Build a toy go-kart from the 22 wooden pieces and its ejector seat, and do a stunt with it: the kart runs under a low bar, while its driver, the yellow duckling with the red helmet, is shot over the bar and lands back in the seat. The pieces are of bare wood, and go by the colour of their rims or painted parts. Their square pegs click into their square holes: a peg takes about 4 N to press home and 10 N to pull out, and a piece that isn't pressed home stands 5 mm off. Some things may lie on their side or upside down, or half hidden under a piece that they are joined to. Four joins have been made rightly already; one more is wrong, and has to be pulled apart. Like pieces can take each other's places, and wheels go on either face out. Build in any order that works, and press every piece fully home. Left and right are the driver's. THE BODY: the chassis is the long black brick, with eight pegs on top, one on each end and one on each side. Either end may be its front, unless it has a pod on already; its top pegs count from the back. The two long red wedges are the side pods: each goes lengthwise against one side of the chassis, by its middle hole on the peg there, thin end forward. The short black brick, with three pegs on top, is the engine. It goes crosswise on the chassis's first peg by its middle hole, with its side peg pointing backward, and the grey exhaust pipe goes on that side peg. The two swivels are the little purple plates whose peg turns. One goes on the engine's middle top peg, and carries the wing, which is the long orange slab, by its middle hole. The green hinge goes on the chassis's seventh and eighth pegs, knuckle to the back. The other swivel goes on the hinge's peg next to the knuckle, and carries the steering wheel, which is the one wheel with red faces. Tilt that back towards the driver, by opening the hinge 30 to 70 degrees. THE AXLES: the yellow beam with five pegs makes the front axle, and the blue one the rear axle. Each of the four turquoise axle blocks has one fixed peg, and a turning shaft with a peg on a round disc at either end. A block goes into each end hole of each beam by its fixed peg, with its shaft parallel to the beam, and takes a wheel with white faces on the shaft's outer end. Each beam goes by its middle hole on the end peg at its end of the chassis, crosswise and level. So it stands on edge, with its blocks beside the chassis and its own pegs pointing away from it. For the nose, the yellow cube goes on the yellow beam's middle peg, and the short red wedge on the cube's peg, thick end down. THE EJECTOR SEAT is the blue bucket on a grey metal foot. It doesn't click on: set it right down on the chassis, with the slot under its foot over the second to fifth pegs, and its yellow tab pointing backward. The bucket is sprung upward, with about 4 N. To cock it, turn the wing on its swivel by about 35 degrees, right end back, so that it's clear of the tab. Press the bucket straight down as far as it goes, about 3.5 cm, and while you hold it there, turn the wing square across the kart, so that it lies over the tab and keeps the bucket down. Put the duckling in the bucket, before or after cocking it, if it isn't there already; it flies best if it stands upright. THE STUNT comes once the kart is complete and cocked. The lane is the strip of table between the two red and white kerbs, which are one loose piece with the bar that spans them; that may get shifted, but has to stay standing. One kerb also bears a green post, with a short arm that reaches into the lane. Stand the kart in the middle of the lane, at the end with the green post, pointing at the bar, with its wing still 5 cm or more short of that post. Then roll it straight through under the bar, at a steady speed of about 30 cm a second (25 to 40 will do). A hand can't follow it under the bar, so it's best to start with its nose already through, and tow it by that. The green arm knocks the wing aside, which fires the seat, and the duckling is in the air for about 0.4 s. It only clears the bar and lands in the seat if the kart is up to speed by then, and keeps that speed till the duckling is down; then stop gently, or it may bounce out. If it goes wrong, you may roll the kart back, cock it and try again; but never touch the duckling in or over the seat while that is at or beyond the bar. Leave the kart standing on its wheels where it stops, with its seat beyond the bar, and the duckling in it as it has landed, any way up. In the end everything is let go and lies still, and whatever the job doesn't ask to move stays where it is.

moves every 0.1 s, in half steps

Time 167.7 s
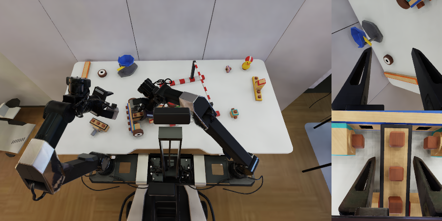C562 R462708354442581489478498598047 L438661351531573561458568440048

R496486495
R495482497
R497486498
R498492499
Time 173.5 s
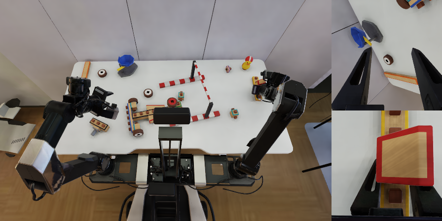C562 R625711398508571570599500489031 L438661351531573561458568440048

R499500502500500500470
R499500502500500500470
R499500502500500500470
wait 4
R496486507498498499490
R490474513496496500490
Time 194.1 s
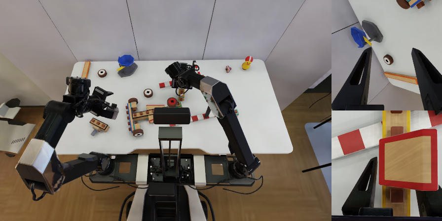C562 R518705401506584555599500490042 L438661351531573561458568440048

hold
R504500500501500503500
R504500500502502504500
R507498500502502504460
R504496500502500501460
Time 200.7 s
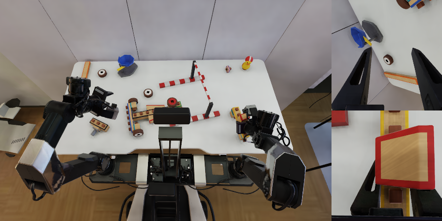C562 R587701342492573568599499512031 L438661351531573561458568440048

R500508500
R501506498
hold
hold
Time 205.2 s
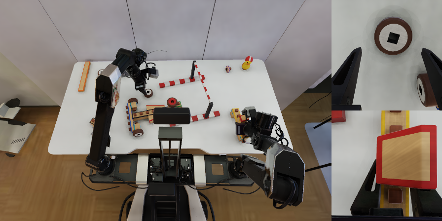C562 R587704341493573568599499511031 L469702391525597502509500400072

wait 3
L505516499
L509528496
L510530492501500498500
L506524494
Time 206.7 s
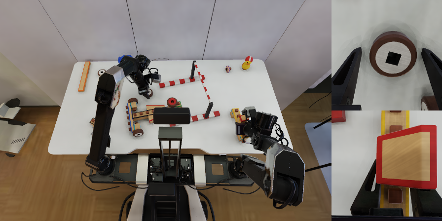C562 R587704341493573568599499511031 L472711391526596503509500400065

L500506500499500502460
L497504501499500502460
L498504499499500502460
L500504500500500500460
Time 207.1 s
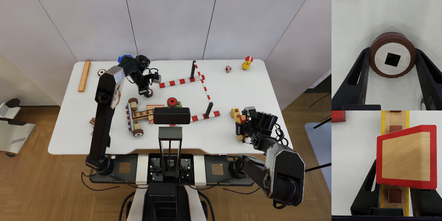C562 R587704341493573568599499511031 L472711391526596502509500400051

L500504500500500500460
L497502501
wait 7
R499488497 L501484498
R499474497 L501468498
R499434518501506505490 L515438498517516503490
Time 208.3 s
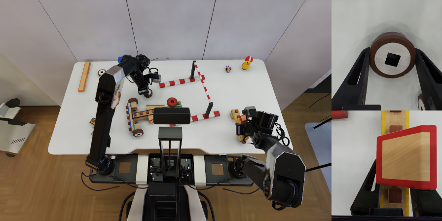C562 R586702340492576564599502510031 L472709390525597502507500400051

R499396541508510510490 L531414500536534503490
R487374583518514517490 L554410488552550503490
R480378604518522525490 L560416485563556503490
R461394616516520533490 L561424471566556507490
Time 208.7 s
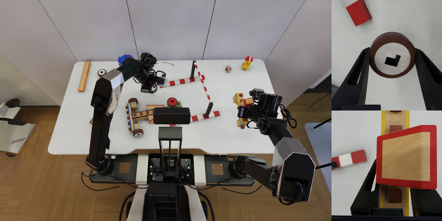C562 R584682354491571570598518495031 L481697390525593527474533409051

R448402618515520537490 L562422467566554507490
R431414615514520539490 L565414462569554506490
R420418615516518540490 L564412459570552504490
R403432608514516543490 L563408454571546505490
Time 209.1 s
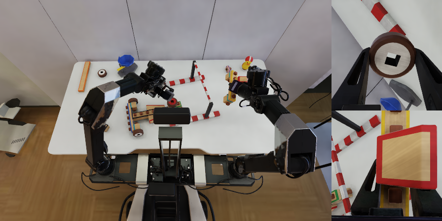C562 R571668376484563576587546480031 L493685384533576556443564449051

R394440604513516548490 L562406451574544505490
R378454590510512550490 L563402442577540504490
R371462584509512552490 L557400436577536504490
R368474568508510549490 L554410448567528501490
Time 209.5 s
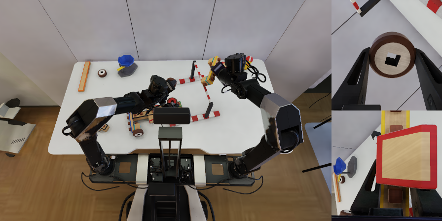C562 R549663393474553581562573472031 L505668375548543577431572503051

R369480555506508548490 L550420467558520497490
R402488532505504535490 L535454500533510496490
R434490521506500522490 L523484521509504496490
R471484510506500510490 L510498522
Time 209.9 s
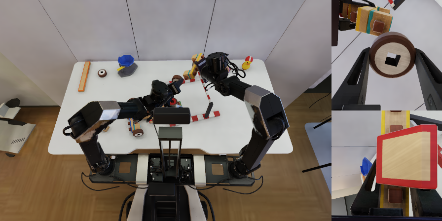C562 R533664399467547582545584470031 L511662375553527580432571521051

R490482506506500506490 L503492514
R496480500507500504490 L501490503
R496480500505500503490 L500486500
R498482499 L500488500
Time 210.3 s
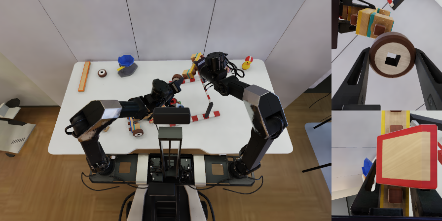C562 R532663399467546582544585470031 L511662375553527580432571521051

R498482499 L500488500
R498482499 L500490500
R497488501 L500494500
R500494500 L498494499
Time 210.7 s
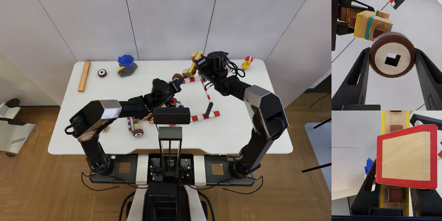C562 R532661399466545583543585471031 L512661375553527580433571521051

L498496499
hold
hold
hold
L513502498
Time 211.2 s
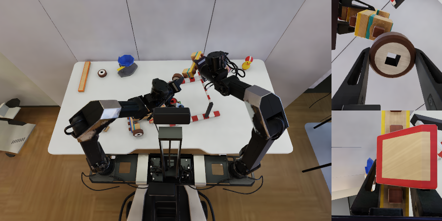C562 R532661399466545583543586471031 L511661375554526580433571521051

L522504494
L525506494
L523512493
L519510495
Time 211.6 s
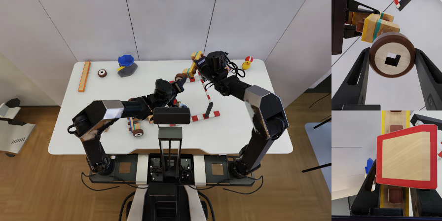C562 R532661399466545583543586471031 L515661375553526581433571522051

L519508495
L520508493
L516508496
L511508502
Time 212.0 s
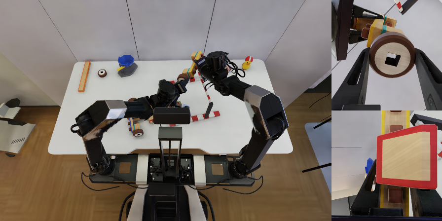C562 R532661399466545583543586471031 L517661374554526580433571522051

L505506508
L503506507
L503506502
L502506501
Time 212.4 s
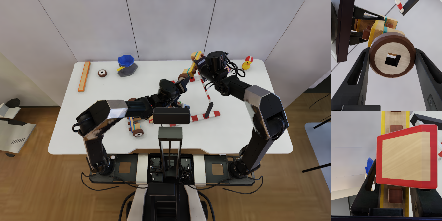C562 R532661399466545583543586471031 L518661375554526580433571522051

L502506501
L502506501
L502506501
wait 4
L502498501498496499490
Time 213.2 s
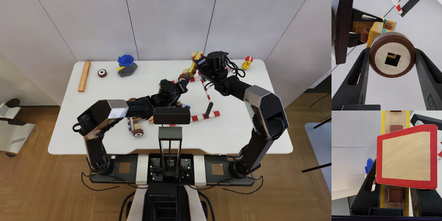C562 R532661399466545583543586471031 L518662375554526580433571522051

L505498503497492498490
L506498506
L506502506
L501502505
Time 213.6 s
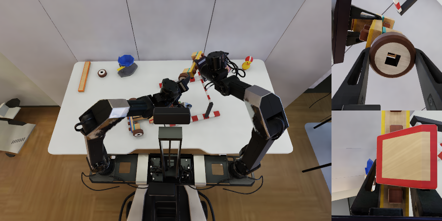C562 R533661399467544583543586471031 L519661376551527582433572519051

hold
hold
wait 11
L499500495
L497498489
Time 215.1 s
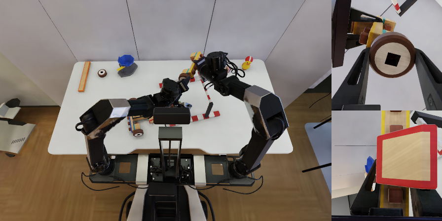C562 R531661399465545582543586472031 L519662376551527582432571518051

R507498504 L497494482
R507498504 L496494484
R507498504 L497496486502504497490
R505498503 L499498490502506497490
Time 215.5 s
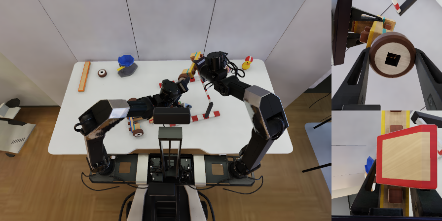C562 R531661399466545583543586472031 L518662375551527581433572519051

L501498494501506498490
L501494498
L501492498
L500494496
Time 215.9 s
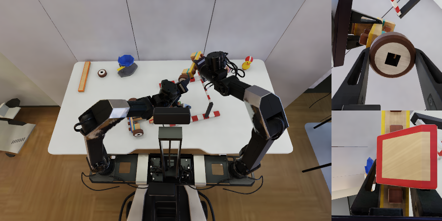C562 R532661399466545583543586472031 L519663375553527581434572520051

L500494496
L500494496
L500494496
L500494496
L500496496
L500496496
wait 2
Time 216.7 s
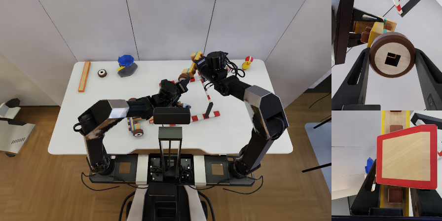C562 R532661399466545583543586472031 L518662375553526581434572520051

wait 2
L501500503
hold
L501502505
L505504508
L504502509
L503502511
L502502508
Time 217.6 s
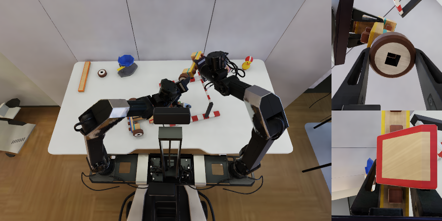C562 R532661399467545583543586471031 L519662376554526580434572521051

L501502505
L502502504
L502502504
L501502503
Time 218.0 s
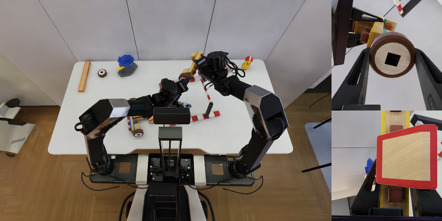C562 R532661399467545583543586471031 L519662376553526581434572520051

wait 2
L498502492
L494498483
L493498477
L493496477
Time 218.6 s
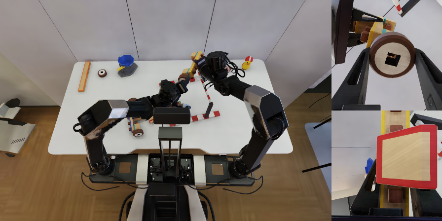C562 R532661399466545583543586471031 L518662375553526581434572521051

L486494489
L479494499
L476494505502500501490
L483494506
